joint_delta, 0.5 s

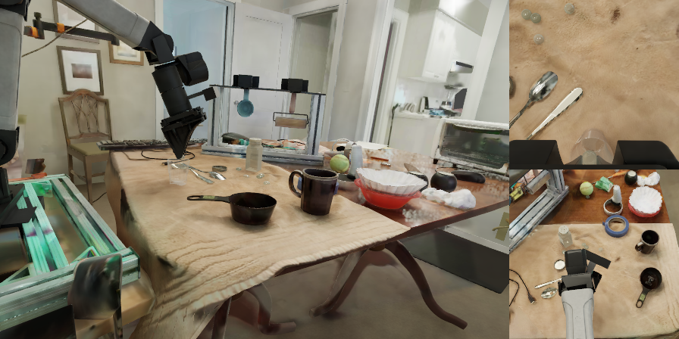R joints 8 99 74 -45 11 32, 357 43 83, 37 -13 -92, -42 -91 -4, 14. Camera 204 -655 232, 45 86 -25, 89 -45 8

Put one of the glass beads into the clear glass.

R497546506497499498493
